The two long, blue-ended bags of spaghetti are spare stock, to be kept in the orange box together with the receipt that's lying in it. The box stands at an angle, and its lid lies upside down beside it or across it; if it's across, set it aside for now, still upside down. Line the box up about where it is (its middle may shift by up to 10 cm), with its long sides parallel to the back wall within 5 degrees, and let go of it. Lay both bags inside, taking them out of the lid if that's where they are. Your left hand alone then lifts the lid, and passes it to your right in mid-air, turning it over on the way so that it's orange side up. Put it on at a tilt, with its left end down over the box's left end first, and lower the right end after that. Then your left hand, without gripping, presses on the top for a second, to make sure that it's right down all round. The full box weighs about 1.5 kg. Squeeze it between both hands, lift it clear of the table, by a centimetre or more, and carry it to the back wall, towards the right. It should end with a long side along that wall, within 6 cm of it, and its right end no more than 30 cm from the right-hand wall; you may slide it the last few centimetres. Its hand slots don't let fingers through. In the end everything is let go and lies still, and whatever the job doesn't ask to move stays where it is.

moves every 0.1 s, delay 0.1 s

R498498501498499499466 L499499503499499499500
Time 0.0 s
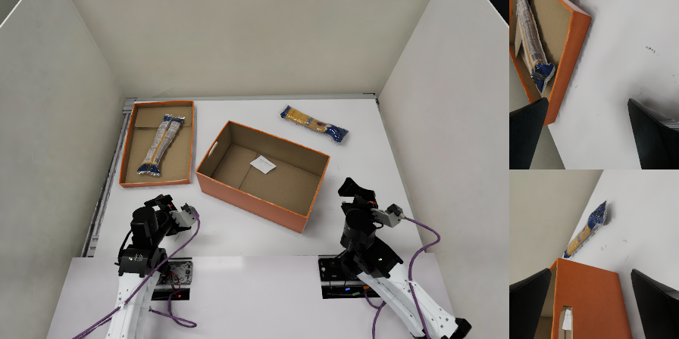C560 R576694348543510590548582468085 L424718345520548585541575448085

R496497502496498498466 L498497506499498498500
R492492505491495496476 L496493514497496495500
R488484506488493495500 L494485523498493492500
R485478507485491494500 L491474534500490488500
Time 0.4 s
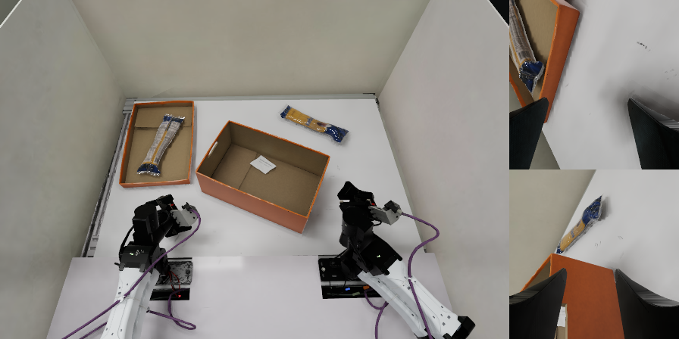C560 R575694350541516590552577463051 L423722346518557580543569442085

R481480508483489493500 L492467541502489486500
R480483506481489492500 L491461549504488484500
R481486504480488491500 L491456556505488483500
R487491500486491493500 L494459547508491487500
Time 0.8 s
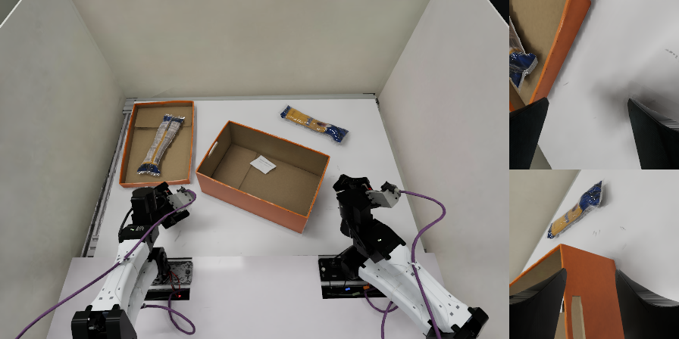C560 R569689353534530589561565455051 L419720354515564575557557440085

R489493498486492493500 L494463547507491486500
R490494497486492492500 L493468546505490486500
R490490498487493492500 L492469545504490486500
R489492499486492491500 L490472550502489485500
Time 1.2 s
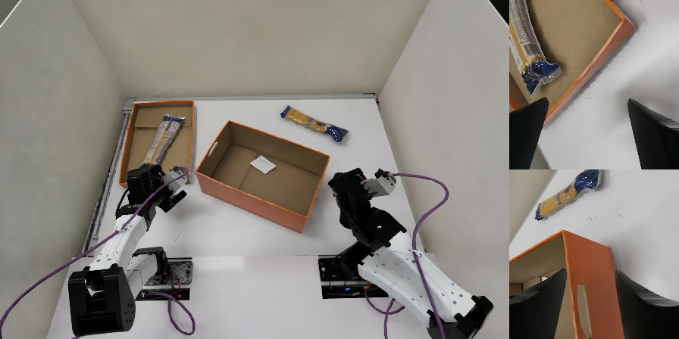C560 R565687353530540586568555451051 L416715366514565575568549445085

R489494497486492491500 L490476548501489485500
R490492496487491492500 L491473547502489486500
R488491496487491492500 L490476549501489485500
R488493495486491492500 L490480548500488484500
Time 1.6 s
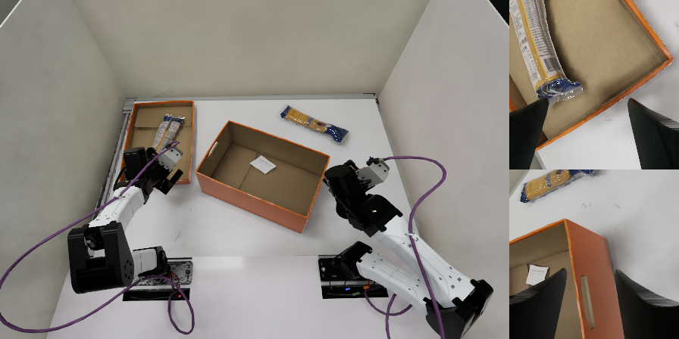C560 R562686354528550582575542448051 L413713378513567573578539451085

R489494495487491492500 L489482545499488485500
R488495495486491492500 L489485545498488484500
R489497494486491491500 L489486544497488484500
R489495494487491492500 L489487543497488484500
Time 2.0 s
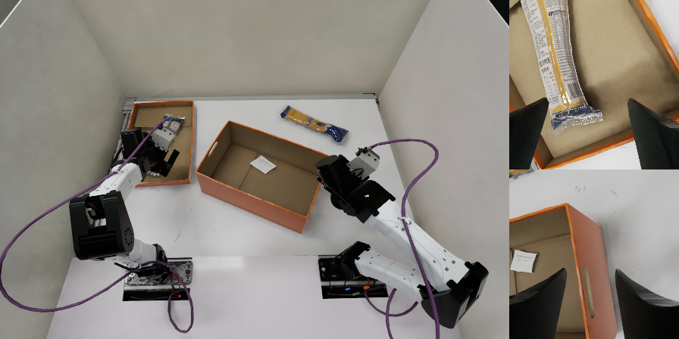C560 R558687354527561575581528448051 L410711392512569572587528459085

R489496495487491492500 L489489542496488484500
R491499495487491492500 L490489538497489485500
R491499495488492492500 L491489535497490485500
R493498494491493494500 L493490528498491487500
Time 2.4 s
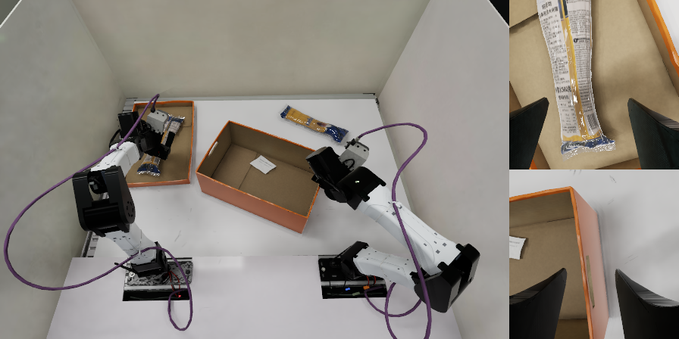C560 R554688354526569568585516451051 L406711405513571570593516467085

R493497494492493495500 L494490522498492489500
R495497495493494495500 L496490519498493490500
R495496497494494495500 L496490517499495491500
R495496497495495496500 L495489516500495492500
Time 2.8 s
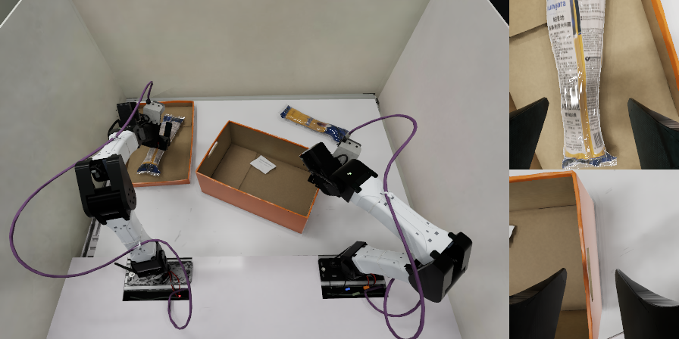C560 R552689353527573563588508453051 L405711411513572568596508473085

R496495497496495496500 L495490513500496493500
R496494497497495497500 L496490512500496493500
R497494498498496497500 L496489512501497494500
R496495498496496497500 L496489511501497494500
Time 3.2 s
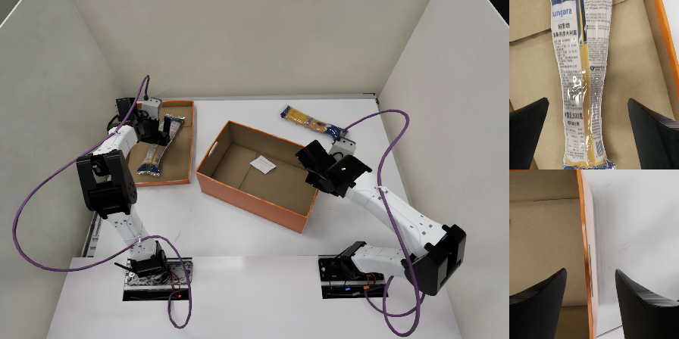C560 R551690353527576560589504455051 L404711414514573567597504476085

R495495498496495496500 L496489511501497495500
R496494499497496497500 L496488510502497495500
R498494498498496498500 L497488508502498496500
R500493498500497498500 L498488506502498496500
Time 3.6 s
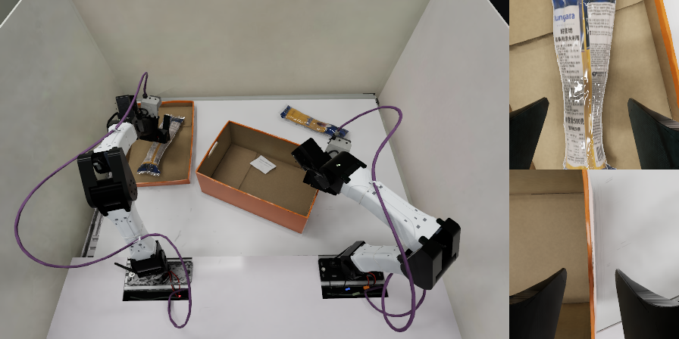C560 R550691353527578557590500457051 L404712416514574566597502477085

R500491498 L497488506503499497500
R500491499 L497488506503499497500
R500491499 L497489506503499497500
R500491500 L497489506503499497500
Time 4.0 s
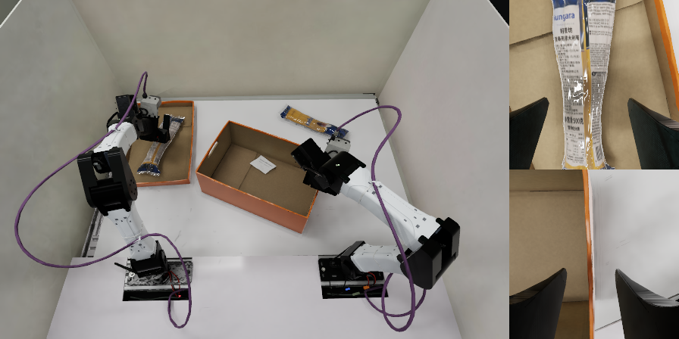C560 R550691352527578556590499457051 L404711416514574566597502478085

R500491500 L497488506503499497500
R500491500 L497489506503499497500
R500491500 L497489506503499497500
R500491500 L497489506503499497500
R501492500 L497489506503499497500
R502495500 L497489506503499497500
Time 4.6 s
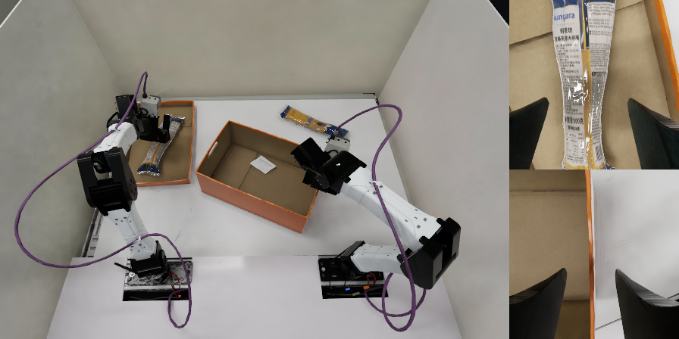C560 R549690352526578557591500459051 L404711416514574566597501478085

R503497500 L497489505503499498500
R502498500 L499492504
R502498500 L501496502
R502498500 L501497501
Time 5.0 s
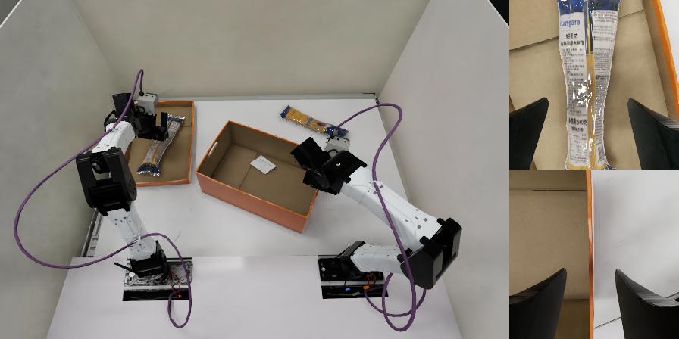C560 R549690352526578557591499459051 L403709417514572568598500479085

R502498501 L501497501
R502498501 L501497501
R503498501 L501497501
R503498501 L501497501
R502498501 L501497501
R502498501 L501497501
R503498501 L501498501
R502498501 L501498501
R503506501 L501498501
R503515502 L500498501
R503524502 L500498501
R503528501
R502524503
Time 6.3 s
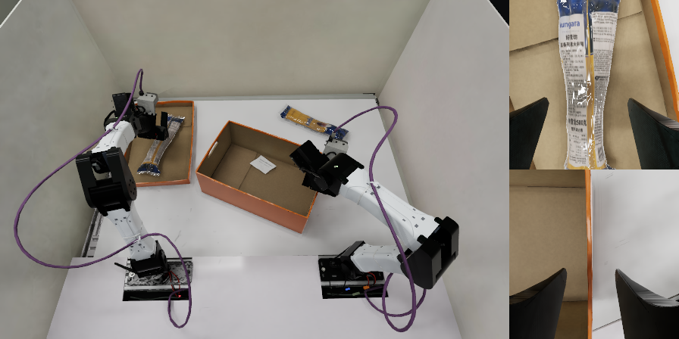C560 R550695351528578556591496460051 L403709417515572568598500479085

R500518504503500502500
R500514505504500502500
R501509504504501502500
R501509503503501502500
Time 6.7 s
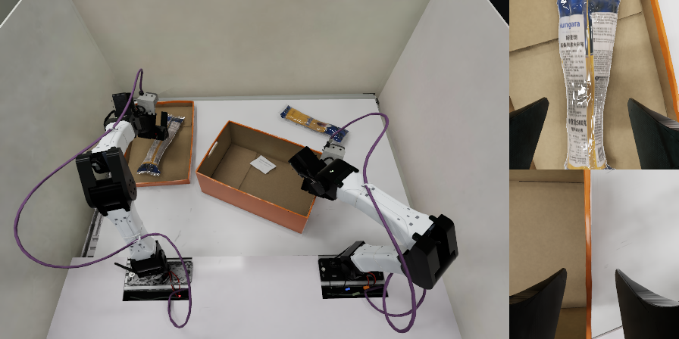C560 R549700352527578556592497460051 L403709417515572568598500479085

R502509503503501502500
R503511502
R503512501
R503510501
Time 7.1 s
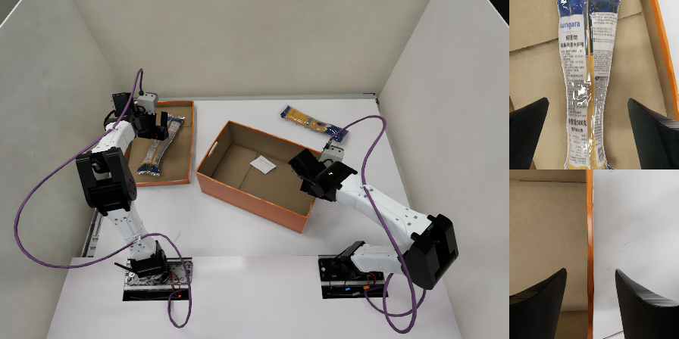C560 R549702352527578557592497461051 L403709417515572568598500479085

R502507501502501501460
R503504502502501501460
R503503501502501501460
R503503501502501501487
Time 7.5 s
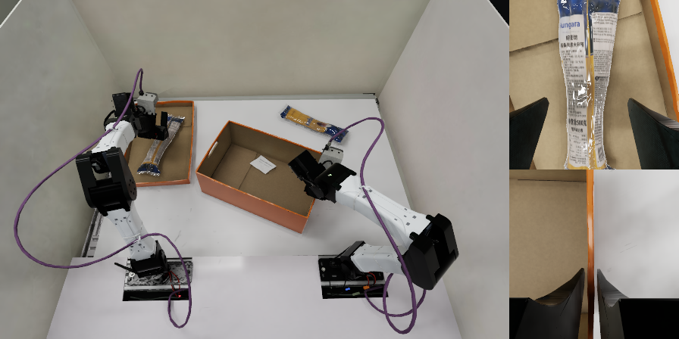C560 R549703352526578557592498461005 L403709417515572568598500479085

R503503501501501501494
R503503500
R503503500
R503503500
R503503500
R503503500
R503503500
R503503500
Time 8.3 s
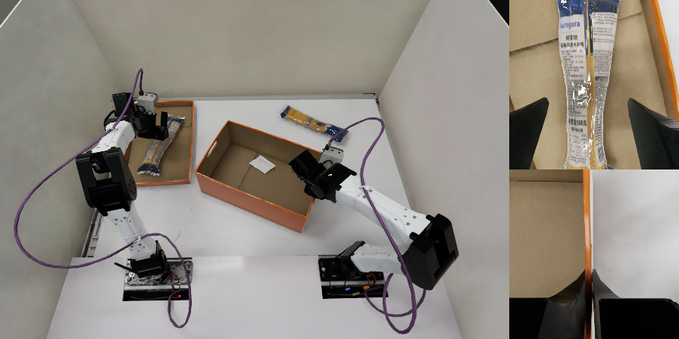C560 R549703352526578557592499460003 L403709417515572568598500479085

R502503499
R502503499
R502503499
R501503499
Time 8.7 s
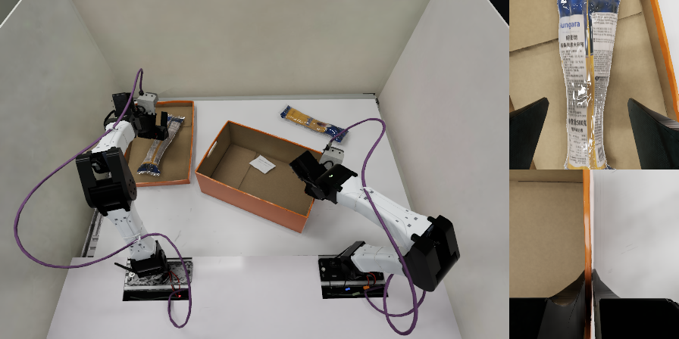C560 R549703352526577558592499461003 L403709417515572568598500479085

R501502504500499500497
R501500508500498500497
R500499519500494500497
R499497529500490500497
R495496539500486501497
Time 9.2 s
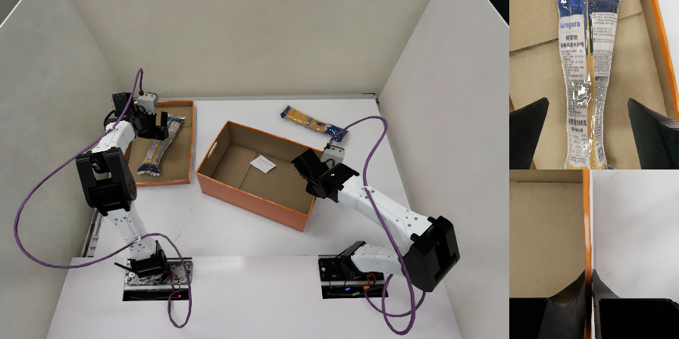C560 R551703355525577558593498463003 L403709417515572568598500479085

R491496546501483501498
R486496550501481501498
R483497552501479501498
R482497550501479501497
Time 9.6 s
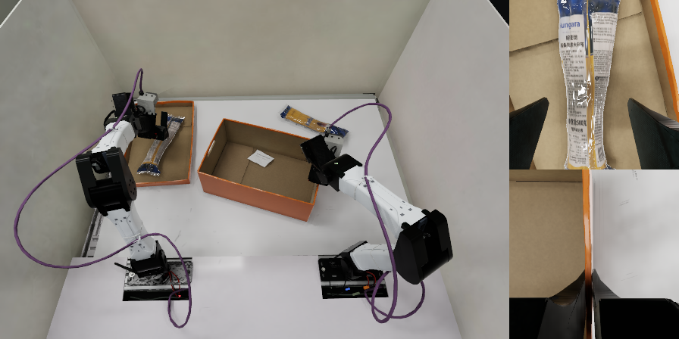C560 R552703368518578560596498473003 L403709417515572568598500479085

R482497546501480501497
R483497538501482501497
R484498531501484501498
R484499526501485501497
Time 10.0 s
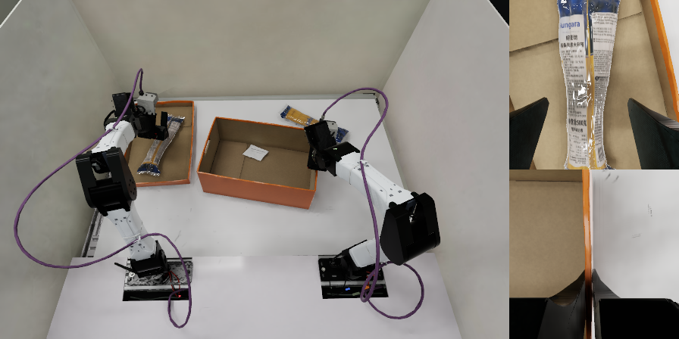C560 R550704379511578562599498485003 L403709417515572568598500479085

R485500523501486501498
R486500521501488501498
R487501518501489501498
R489501515501490501497
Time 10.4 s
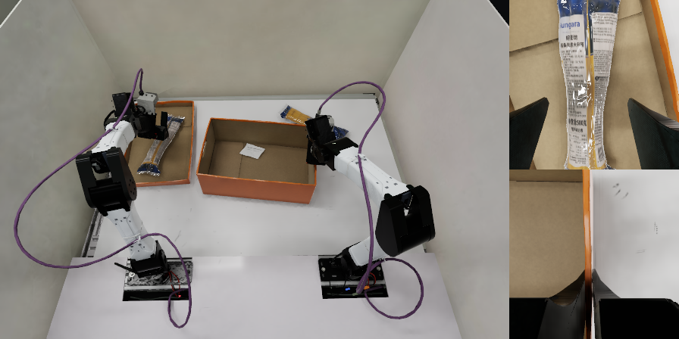C560 R549704383507578563600498491003 L403709417515572568598500479085

R489501515500491501497
R489502515500491501497
R489503516500491501497
R490503513500492501498
